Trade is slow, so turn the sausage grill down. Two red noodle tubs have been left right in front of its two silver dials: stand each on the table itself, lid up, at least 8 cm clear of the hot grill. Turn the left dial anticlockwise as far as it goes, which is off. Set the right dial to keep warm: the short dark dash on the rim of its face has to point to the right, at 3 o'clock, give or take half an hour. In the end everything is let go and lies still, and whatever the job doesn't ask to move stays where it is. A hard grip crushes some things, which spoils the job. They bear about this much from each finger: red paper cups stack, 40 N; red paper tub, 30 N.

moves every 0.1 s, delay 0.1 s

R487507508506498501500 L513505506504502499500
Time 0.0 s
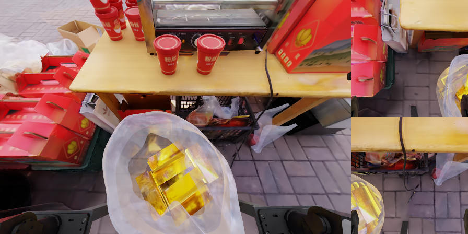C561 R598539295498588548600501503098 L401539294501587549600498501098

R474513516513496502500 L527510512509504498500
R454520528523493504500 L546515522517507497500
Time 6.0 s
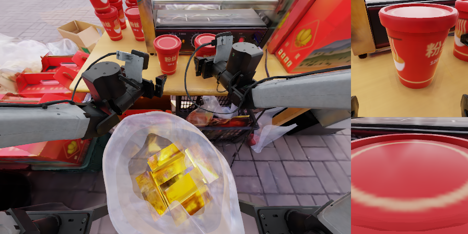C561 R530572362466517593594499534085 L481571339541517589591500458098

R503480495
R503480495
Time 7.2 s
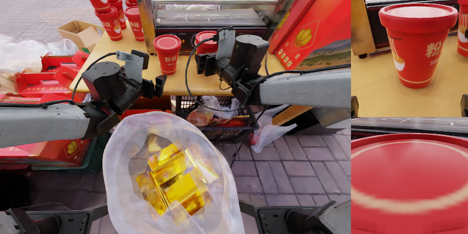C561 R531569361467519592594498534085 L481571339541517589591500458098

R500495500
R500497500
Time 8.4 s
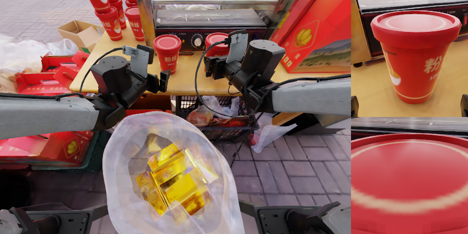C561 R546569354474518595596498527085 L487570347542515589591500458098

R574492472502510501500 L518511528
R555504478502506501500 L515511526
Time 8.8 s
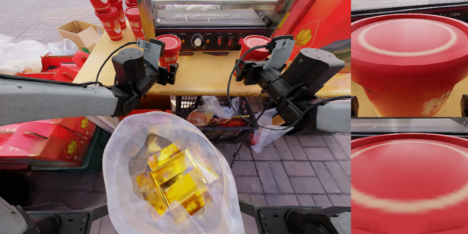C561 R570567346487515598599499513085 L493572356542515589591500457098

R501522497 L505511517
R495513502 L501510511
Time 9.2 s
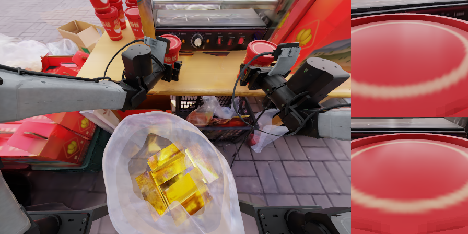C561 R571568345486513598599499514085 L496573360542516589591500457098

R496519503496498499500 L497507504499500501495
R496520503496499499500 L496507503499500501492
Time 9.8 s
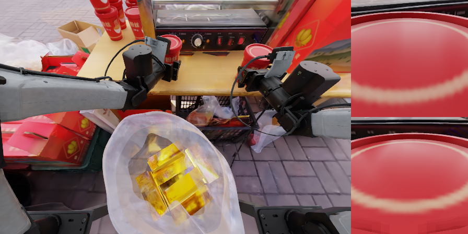C561 R571572345486515598599499514085 L496573360542516589591500457082

R499502500 L499505501499500501492
R499502500 L499505501499500501495
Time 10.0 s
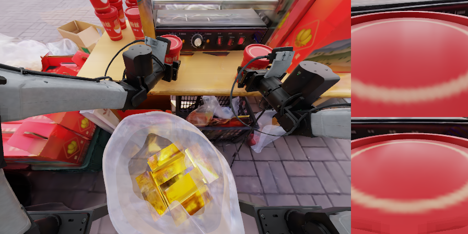C561 R571572345486515598599499515085 L496573360542516589591500457082

L499505501499500501495
L499499501499500501506
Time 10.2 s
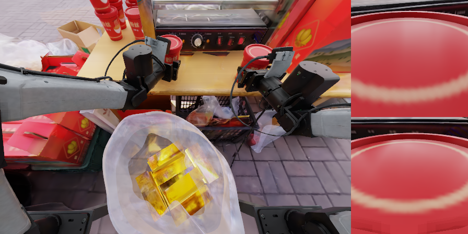C561 R571572345486515598599499515085 L496573361542516589591500457082

L499493500
L499483500
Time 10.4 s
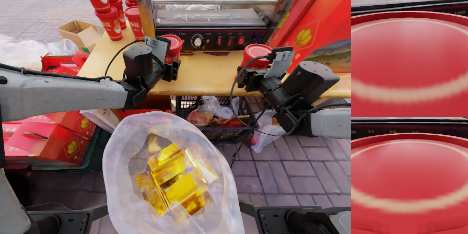C561 R571572346486515598599499515085 L496573361542517589591500457082

L498473500
L498474499
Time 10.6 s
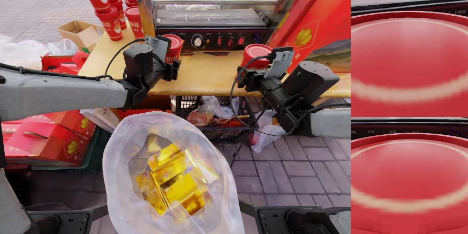C561 R571572346486515598599499515085 L497573361542518589590501457082

L497475498
L497475497
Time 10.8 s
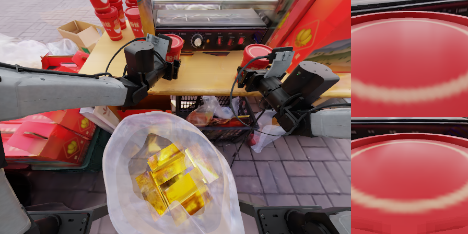C561 R571572346486515598599499515085 L497573361542520589590501457082

L497475497
L496475497502500498500
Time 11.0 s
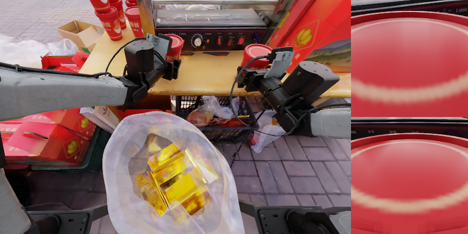C561 R571572346486515598599499515085 L497573361542520589590501457082

L496475497502500498500
L497476497503500498500
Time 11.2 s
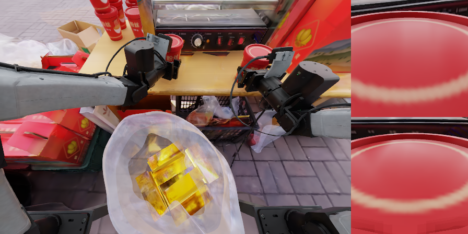C561 R571572346486515598599499515085 L496573361542521588590501457082

L498476497504500497500
L499477499505500497500
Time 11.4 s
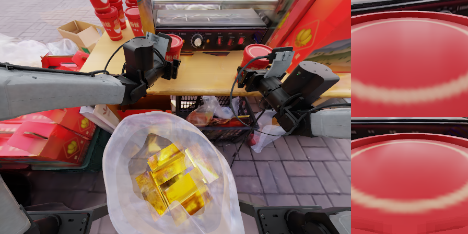C561 R571572346486515598599499515085 L496572361541523588591501457082

L500480499505500497500
L500485500504500497500
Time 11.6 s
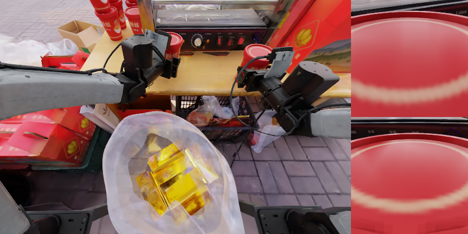C561 R571572346486515598599499515085 L496569361541521589591501457082

L500491500503500498500
L501495501503500498500
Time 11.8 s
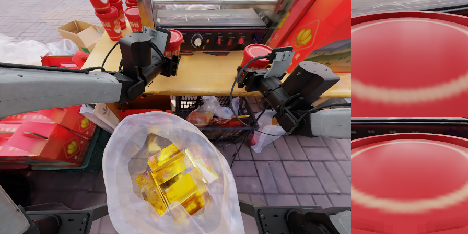C561 R571572346486515598599499515085 L496568361541520589591501457082

L501496501
L501496500
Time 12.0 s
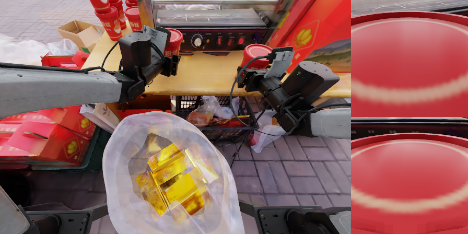C561 R571572346486515598599499515085 L496567361542519589591501458082

hold
hold
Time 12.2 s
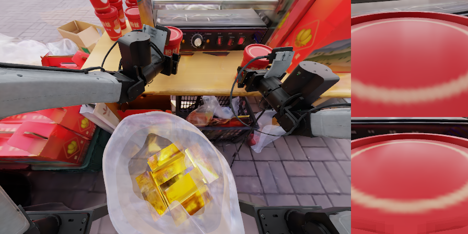C561 R571572346486515598599499515085 L496566361542517589591500458082

L500504500
L500505499
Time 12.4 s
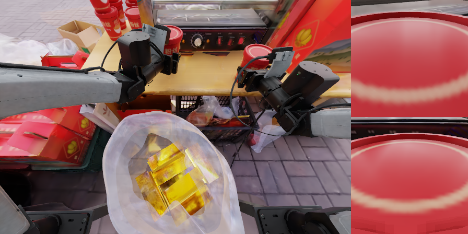C561 R571572346486515598599499515085 L496566361542516589591500458082

L500505499
L500505500
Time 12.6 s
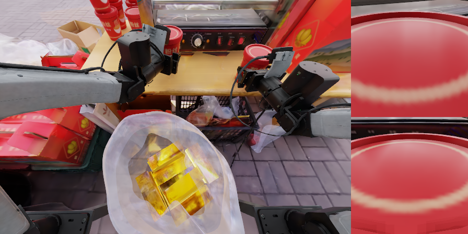C561 R571572346486515598599499515085 L496566361542516589591500458082

L500503500
L500503500
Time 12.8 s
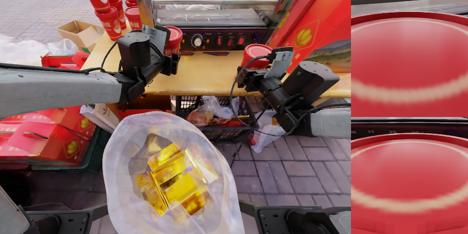C561 R571572346486515598599499515085 L496566361542517589591500458082

L500503500
L500503500
R500501500499500500514 L485503498499498500500
R500501500499500500513 L471504496499496500500
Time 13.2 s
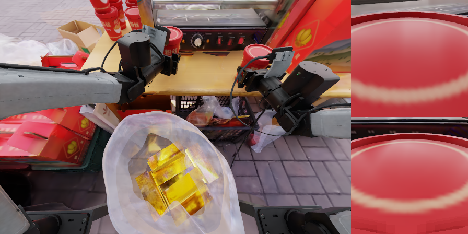C561 R571572346486515598599499515089 L495567360542517589591500458082

R500501499499500500508 L448502494499493500500
L432491494502491499500
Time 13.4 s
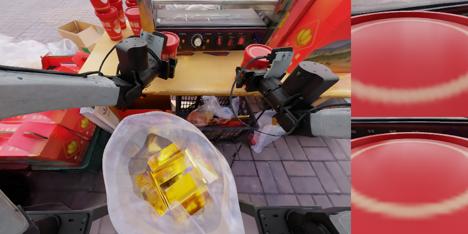C561 R571572346486515598599499515097 L489573359539522590592501460082

R502498488 L425482494505490497500
R503496477 L425482494505490497500
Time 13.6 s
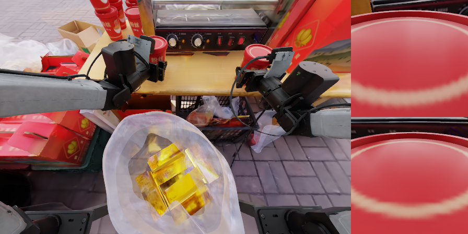C561 R571573345486516598599499515097 L475572358533522592594501466082

R506491459 L429485493505491498500
R507478449 L433489491504493498500
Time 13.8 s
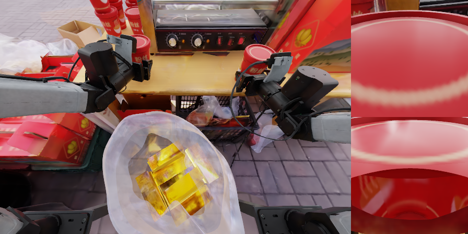C561 R572576339486520597599498515097 L461571357526521594596500473082

R494473449505500501500 L433490490504493499500
R479477455504500501500 L432491490504493499500
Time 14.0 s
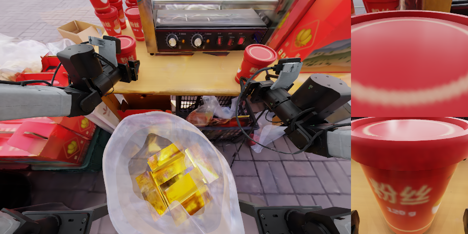C561 R572571330485516597599498515097 L449571355521521596598500479082

R454489471 L449500493504495500500
R443498485499503500500 L466509495504498500500
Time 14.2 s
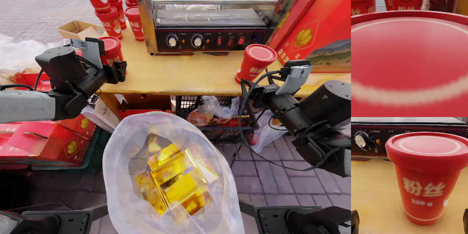C561 R563568324479514597598498521097 L436572353515520597599499485082

R441500503499508501495 L488511498503501500500
R444496519501512502495 L501512499502503500500
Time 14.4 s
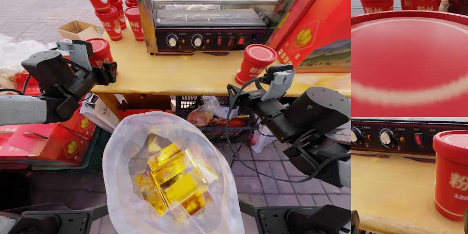C561 R549572321475518595597496526095 L432573352513519597599499487082

R456486543506515504492 L505509502502503501500
R466481558510516505492 L504511502
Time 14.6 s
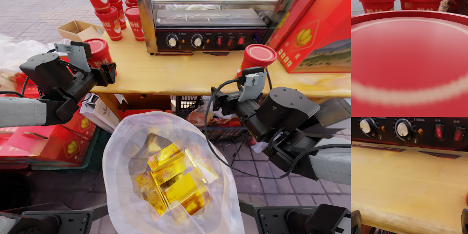C561 R538574326477520595597494524090 L432571352514515598599499486082

R473478568513516507492 L504515502
R474474571515515507492 L504517502497501501500
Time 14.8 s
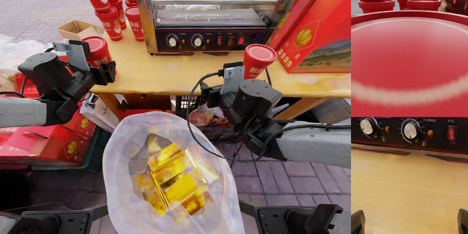C561 R532575337483518597598493518084 L432570352515514598599499485082

R478472571515513507492 L504519502496501501500
R481472571514511506492 L503520502496501501500
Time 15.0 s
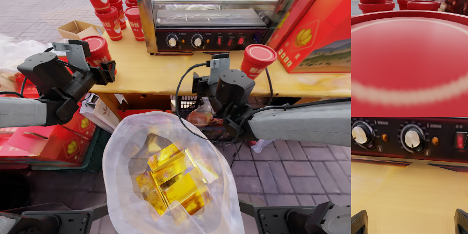C561 R526575348487512598599495514078 L432571353515514598599499485082

R490475563511509505492 L502517501496501501500
R499480557508508503492 L502510500
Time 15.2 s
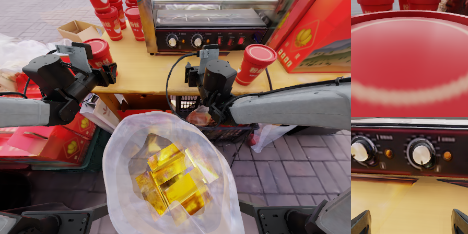C561 R521572359489506599599497511072 L433573353515515598599499485082

R506486544505507501494 L502507500
R506492535502505500500 L501507500
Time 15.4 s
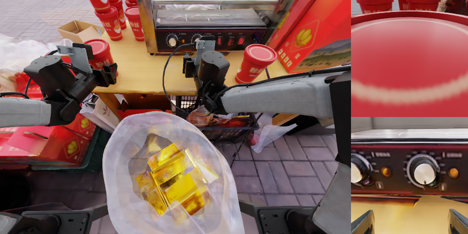C561 R521569367492502600600499508067 L433573353515515598599500485082

R505498521500503499500 L501507500
R503499512 L501507499
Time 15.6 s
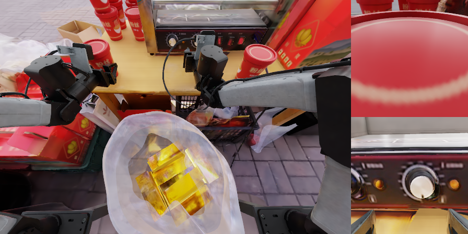C561 R522569370494501600600499506066 L433573353515515598599500485082

R502499507 L501507499
R502497506 L501507499
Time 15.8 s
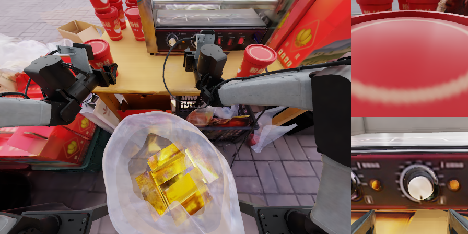C561 R522570370494502600600499506066 L433573353515515598599500485082

R502496506 L501507499
R502496506 L501506499
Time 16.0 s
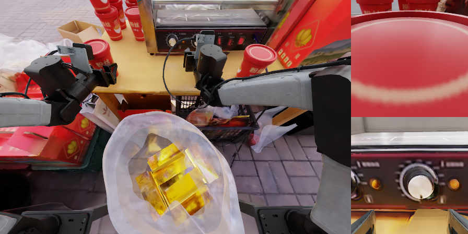C561 R522570370494502600600499506066 L433573353515515598599500485082

R502496505 L501506499
R503499503 L501506499
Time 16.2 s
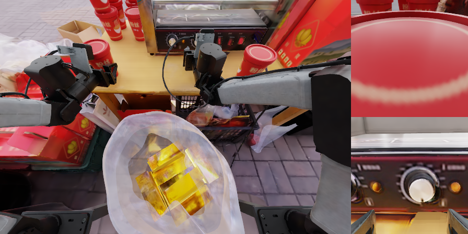C561 R522568371494501600600499506066 L433573353515515598599500485082

R502501502 L501506499
L501506500
